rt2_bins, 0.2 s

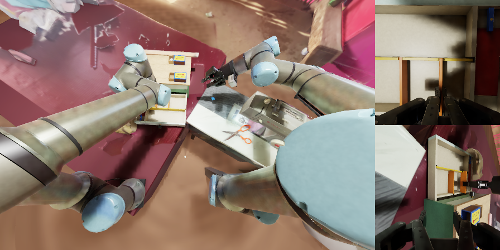R 591 -130 172, 5 71 -70, 5 70 71, 50. L 561 177 70, 0 -1 -100, 7 100 -1, 5. Camera 180 -2 680, 30 -3 -95, -3 -100 2

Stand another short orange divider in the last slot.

0 128 128 128 128 128 128 110 128 128 124 128 128 128 254
